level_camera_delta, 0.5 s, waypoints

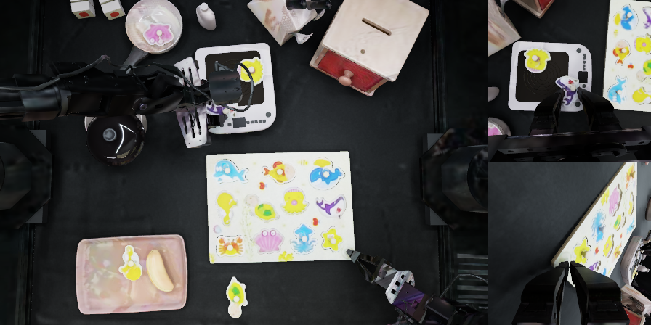R 230 653 -142, -63 67 39, -57 -74 36, 0. L -33 627 146, 55 83 10, 17 0 -99, 25. Camera 677, 2 100 7, 100 -2 0

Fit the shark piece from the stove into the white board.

R505507503501501496500 L508497497500501500501
